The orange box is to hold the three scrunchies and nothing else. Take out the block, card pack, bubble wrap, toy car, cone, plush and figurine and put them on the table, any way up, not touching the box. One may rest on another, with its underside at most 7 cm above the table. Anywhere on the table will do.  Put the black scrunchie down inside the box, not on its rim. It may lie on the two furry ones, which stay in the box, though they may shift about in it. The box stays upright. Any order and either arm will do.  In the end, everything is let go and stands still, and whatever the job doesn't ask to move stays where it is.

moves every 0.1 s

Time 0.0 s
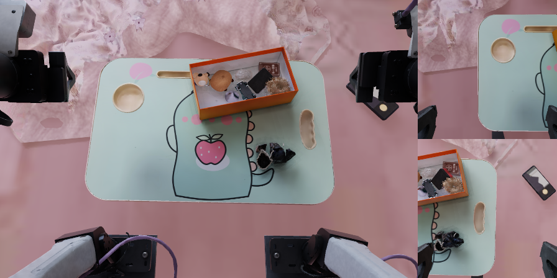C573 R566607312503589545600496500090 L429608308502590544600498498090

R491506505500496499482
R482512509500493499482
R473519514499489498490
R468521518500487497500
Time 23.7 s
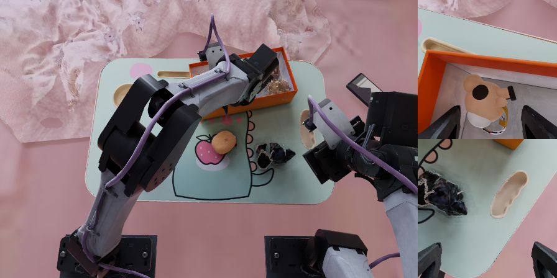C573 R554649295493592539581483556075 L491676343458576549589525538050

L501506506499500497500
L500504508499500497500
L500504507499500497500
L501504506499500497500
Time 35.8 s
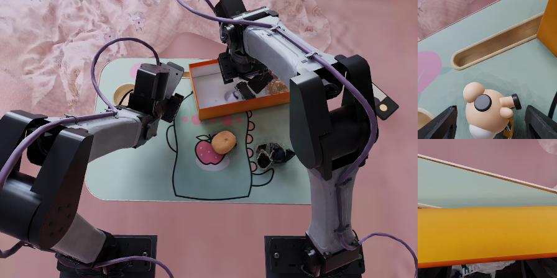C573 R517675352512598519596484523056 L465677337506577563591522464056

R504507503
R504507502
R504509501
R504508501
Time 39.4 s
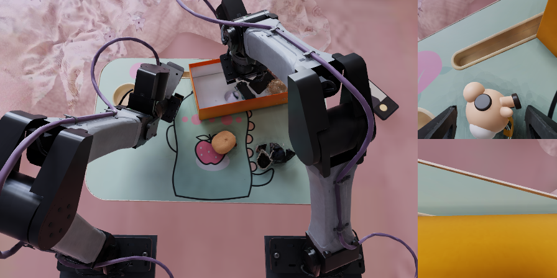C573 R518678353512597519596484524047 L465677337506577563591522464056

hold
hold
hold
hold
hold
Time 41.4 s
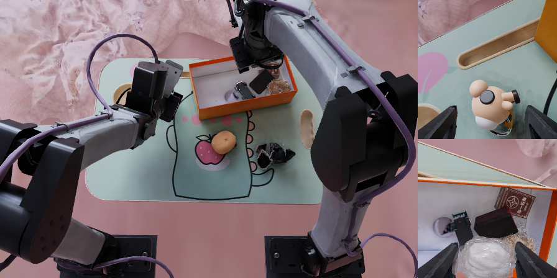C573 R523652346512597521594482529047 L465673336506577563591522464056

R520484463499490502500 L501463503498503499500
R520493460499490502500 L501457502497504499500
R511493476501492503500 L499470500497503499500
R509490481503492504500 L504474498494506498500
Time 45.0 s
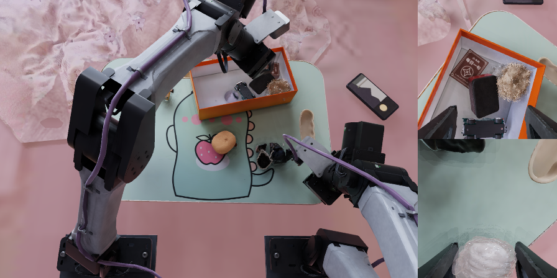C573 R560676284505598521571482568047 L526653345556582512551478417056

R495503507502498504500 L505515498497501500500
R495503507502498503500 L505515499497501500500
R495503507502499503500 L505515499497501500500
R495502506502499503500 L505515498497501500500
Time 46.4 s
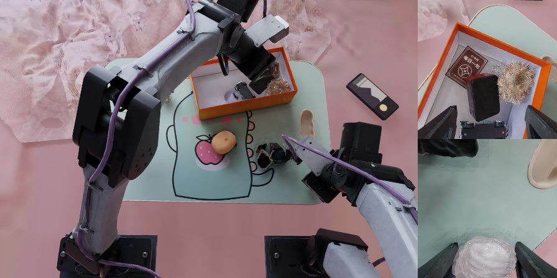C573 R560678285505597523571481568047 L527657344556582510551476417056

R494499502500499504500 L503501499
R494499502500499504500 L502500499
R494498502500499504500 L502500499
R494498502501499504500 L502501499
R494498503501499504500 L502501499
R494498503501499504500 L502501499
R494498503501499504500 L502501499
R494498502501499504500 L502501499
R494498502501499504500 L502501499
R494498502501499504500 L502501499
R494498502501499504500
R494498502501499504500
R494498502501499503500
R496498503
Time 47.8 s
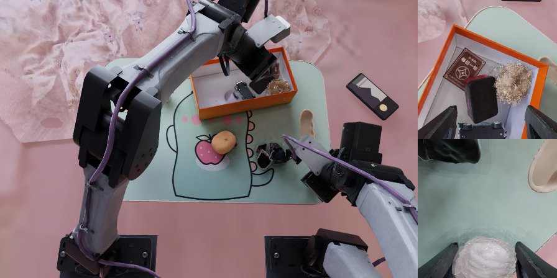C573 R559678286503597523571482568047 L528656344557582510550476417056

R497498502
R499498502
R499499502
R500499502
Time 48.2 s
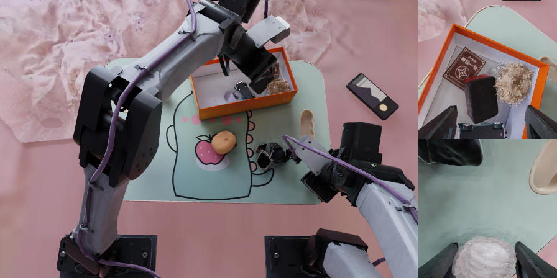C573 R559678286502597523571482568047 L528657344557582510550475417056

R499498502
R500499501
R500499501500500500518 L500510500498497500500
R500499502500500500518 L501521501497495500500
R499499502500499500511 L501532500496492500500
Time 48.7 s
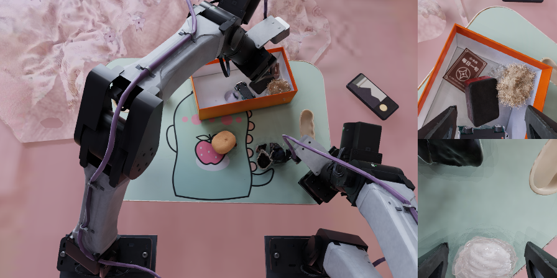C573 R559678286502597524571482568064 L528659344557582510551474418056

R500499502 L501538499495491500500
R500499502 L501527500497492500500
R500499502 L502520504499493500500
R500499502 L501515506500494500500
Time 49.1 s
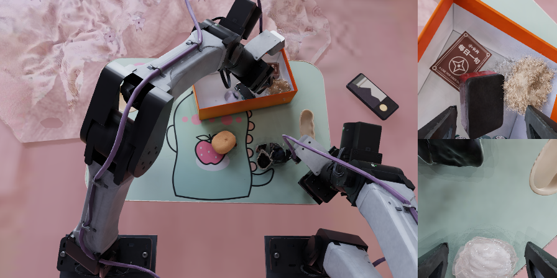C573 R559678286502597524571482568064 L529668343557582509556470423056

R500499502 L500515505500495500500
R500498502 L498518502500496501500
R500499502 L497518501500497502500
R500499502 L497515502501497502500
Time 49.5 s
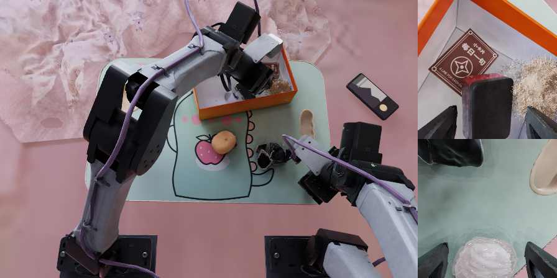C573 R559678286502597524571482568064 L529672343557581510557469424056

R500498502 L498511502
R500498502 L497512501
R500499502 L497512501
R500499502 L497513501
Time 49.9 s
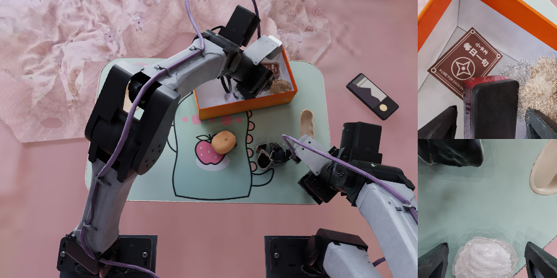C573 R559678286502597524571482568064 L530674344558581511558470424056

R500499502 L497510501
R500498502 L497506502
R500498502 L497503501
R500498502 L497503501
R500498502 L497503501
R500498502 L497503501
R500498502 L497503501
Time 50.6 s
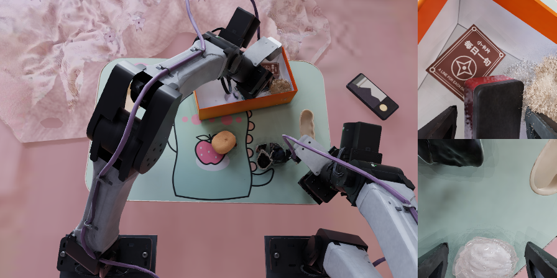C573 R559678286502597523571483568064 L530675344557581511558470424056

R500498502 L497503501
R500498502 L498502501
R501498502 L498502501
R500498502 L499501500
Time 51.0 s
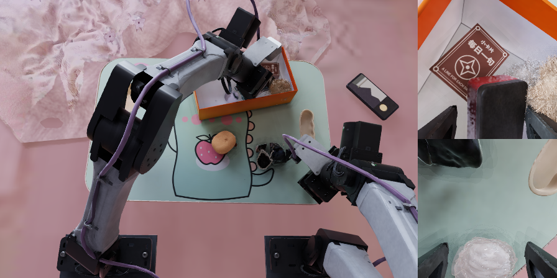C573 R559678286502597524571482568064 L529676344556582512559471425056

R500499501
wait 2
L499501500499500500495
L499501500499500500495
L499501500499500500492
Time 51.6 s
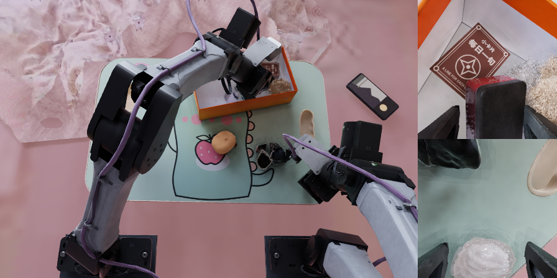C573 R559678286502597524571482568064 L529676344556582512559471425050

L499500500499500500492
L499500500499500500492
L499500500499500500492
L500500500500500500492
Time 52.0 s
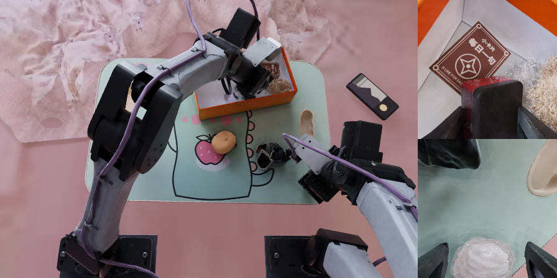C573 R559678286502597524571482568064 L529676344556582512559471425039

L500499500500500500492
L499499500500500500492
L499499500500500500492
L499499500500500500495
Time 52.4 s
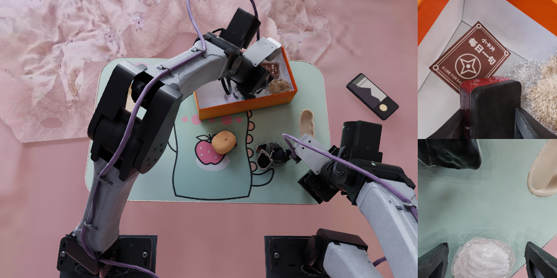C573 R559678286502597524571482568064 L529676344556582512559471425036

L499499500500500500495
L499491500500500500506
L499483500
L499468501
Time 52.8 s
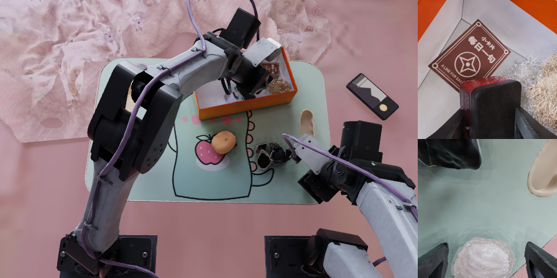C573 R559678286502597524571482568064 L529676344555583511560470425036

L499453502
L500453503
L500445502502502499500
L499439500502503500500
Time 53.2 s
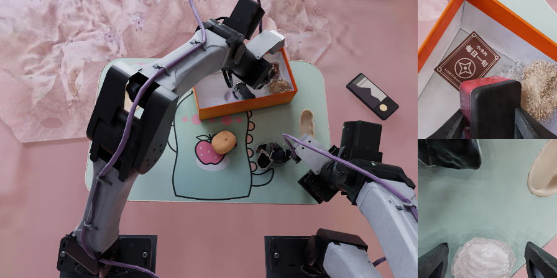C573 R559678286502597524571482568064 L529668344554584509560470426036

L499431501503503501500
L498445498503503501500
R501493500 L487454487503505504500
R501485500 L476460478502507507500
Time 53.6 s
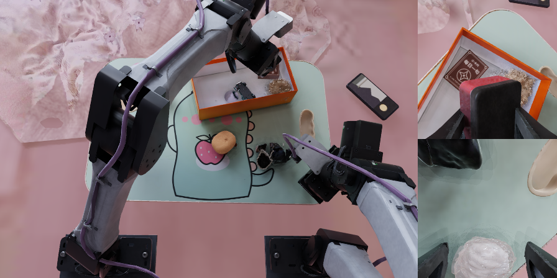C573 R559677286501597523571483568064 L529656345553585509559471424036

R500480500 L472455476503509508500
R500472498501502500500 L468459472505510507500
R500467495500503501500 L464466470506510507500
R499462493499504501500 L459477467505510508500
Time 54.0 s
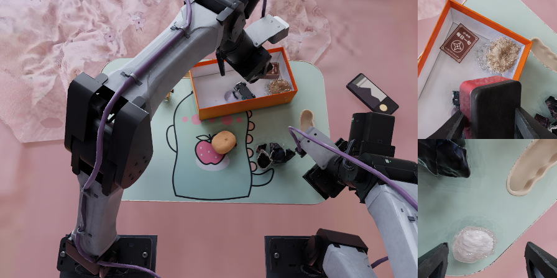C573 R559667288502596527571480568064 L521649336546589505554477419036

R499474492498504501500 L468483477505507506500
R497474494497507502500 L469488479505507506500
R495472496497510502500 L468489477505508506500
R494462503500513502500 L463489471505509507500
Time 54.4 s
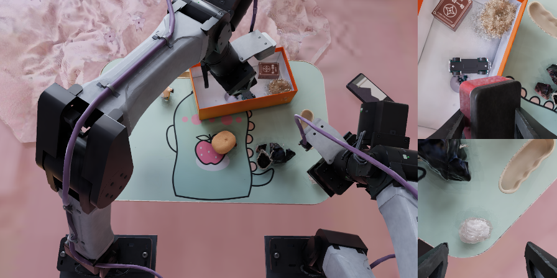C573 R558658288502597526573481566064 L513649329540592503551480416036

R497472502500511501500 L471485480506507504500
R494482510500513501500 L470485479506508504500
R490491517499514501500 L468487477506508505500
R485489530501515501500 L463491471505509507500
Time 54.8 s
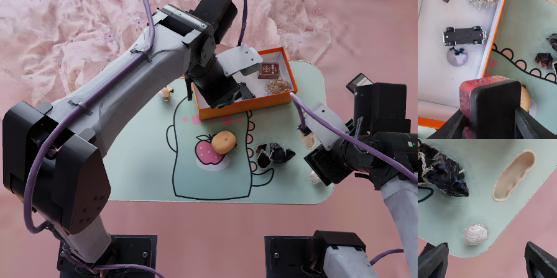C573 R554650293503596527578481560064 L503649320534594502546485412036

R492490527503514500500 L471489479505507505500
R493493531505516500500 L471489479505508505500
R491495535506517500500 L468492477505508506500
R486497543506517500500 L462495470504509508500
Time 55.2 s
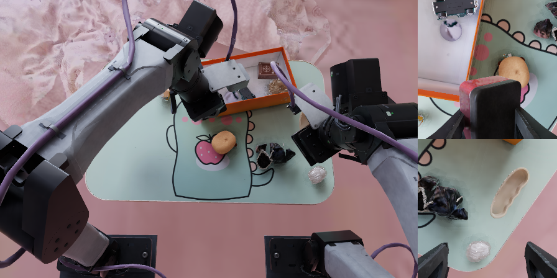C573 R549649302505596526583482552064 L494648313528596502540490409036

R491497537506514500500 L469493476504507506500
R492495538507515501500 L473500479504507506500
R491495540507516501500 L474511480503508506500
R486495546507516500500 L471520478503509508500
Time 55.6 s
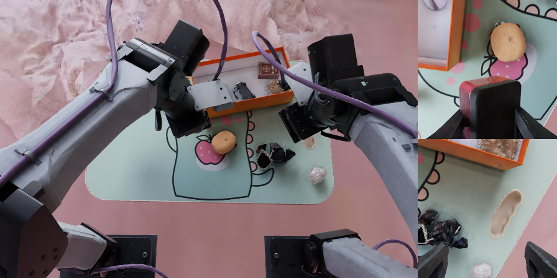C573 R544648313507596527588481543064 L486652305521598500535493407036

R489497537507513500500 L478513486504507505500
R490496536507514500500 L486515495506506504500
R490496538507515500500 L493520502506506503500
R486496546507516500500 L495530502506506503500
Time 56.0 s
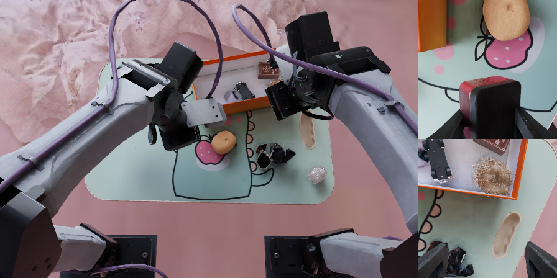C573 R540648322509595529592480535064 L482658302516599500531495405036

R490497537506513500500 L497523502505506502500
R491497535506514500500 L499523504504504501500
R491497536506515500500 L501521505503503500500
R487497543506515500500 L501525503502503500500
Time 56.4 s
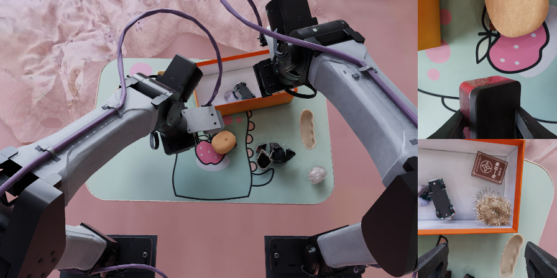C573 R534647335512594532595480523064 L481668302514599502528498404036

R491500533505513500500 L500520501
R493505529504513499500 L501515501
R495508525504513499500 L501510502502502499500
R494509528504512499500 L501510501
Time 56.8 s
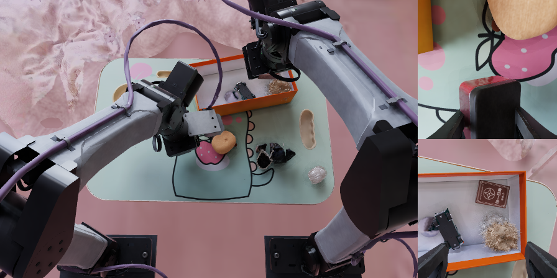C573 R530648344514593533597480515064 L481672303514599503528499404036

R495510525504511499500 L499510499
R498506519504509499500 L499507498
R501506514504508499500 L499505499
R502507511504506499500 L499504499
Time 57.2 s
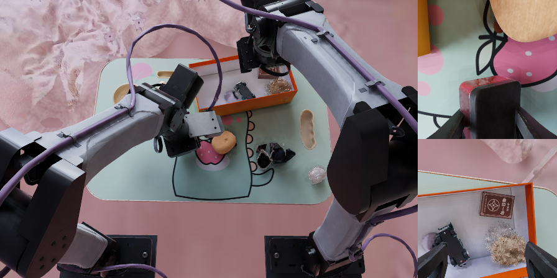C573 R528652349516593533598480509064 L481675303515599504528499404036

R502509511504505499500 L499504498
R502511511503504499500 L499504497
R502512510503504499500 L498504497
R502512508502504499500 L498504497
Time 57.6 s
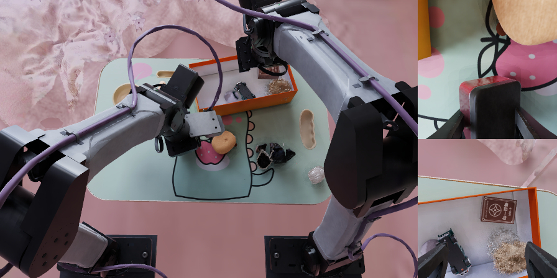C573 R528654350516593533598480507064 L482676304515599504528500404036

R502508507503504499500 L498506497
R503507505502503498500 L499507497
R503505504502503498500 L498506497
R504505504502503498500 L498504497
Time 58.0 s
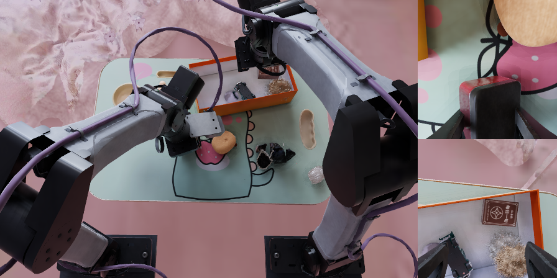C573 R527654351516593534598481507064 L482677304515599504528500404036

R504506504502503498500 L498502497
R504506504502503498500 L498502496
R505506503501503498500 L498502496
R505506503501503498500 L498502496
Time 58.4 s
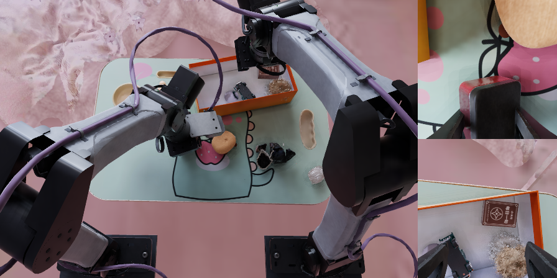C573 R527654351516593534598481507064 L482677304515599504527500404036

R505506503501503498500 L498502496
R504506503501503498500 L498502495
R504506502501503498500 L497502495
R505506502501503498500 L497502495
R504505503501503498500 L498502495
R504505503501503498500 L498502495
R505505503501503498500 L498501495
R505505503501503498500 L497502495
R504505503502503498500 L497502495
R504504503502503498500 L497502495
R504505503501503499500 L497502495
R505505502501503499500 L497501495
R505505502501503499500 L497501495
R505505502501503499500 L498501495
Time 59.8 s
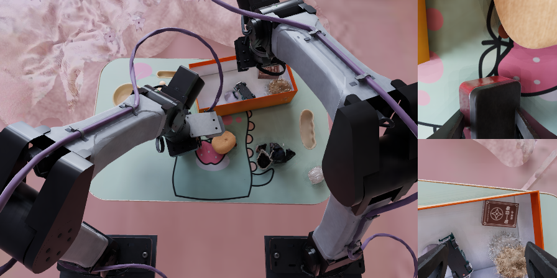C573 R527654351516593534598480507064 L482677304515599505527500404036

R504505502501503499500 L498501496
R505505502501503499500 L498501496
R505505502501503498500 L498501496
R505505502501503498500 L498501496
R505505502501503498500 L498501496
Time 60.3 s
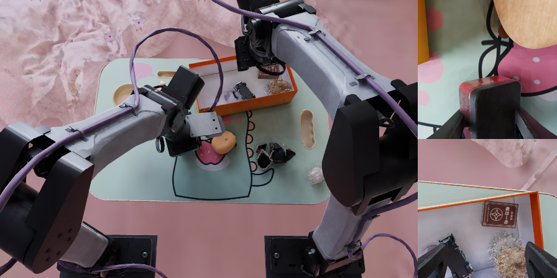C573 R527654351516592535598480506064 L482677304515599505526500404036

R504505502 L498501496
R504505501 L498501497
R508514502 L498501497500500501515
R513523503500503498500 L498501497500500501515
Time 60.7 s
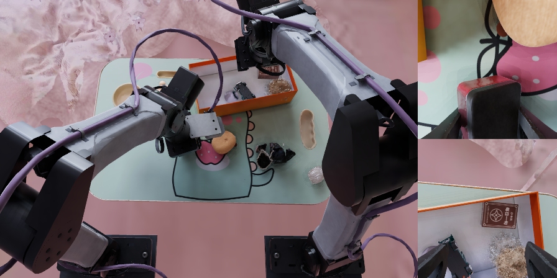C573 R527655351517592535598480506064 L481678303515599504526500404045

R518533504499503498500 L499500498500500501510
R520537505499503498500 L502497502
R523536507500503498500 L502496503
R521533507 L502496504
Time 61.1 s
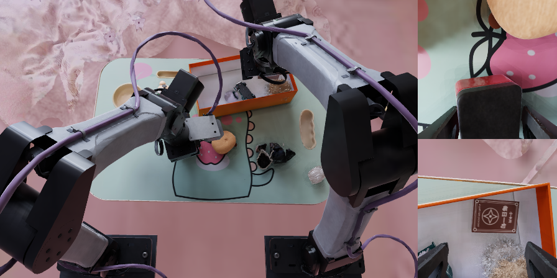C573 R532666351519593531598479504064 L481679302514599503526499403050

R514521507 L502496504
R511519507 L502496504
R509518507501501499500 L502496504
R509518505 L502496504
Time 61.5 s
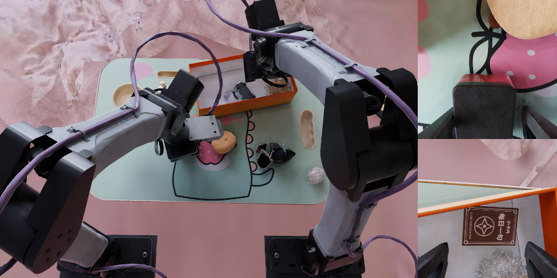C573 R534671353519593533598479503064 L481679302514599503526499403050

R509520502 L502496504
R508518501 L502496504
R507516501 L502496504
R507516501 L502496504
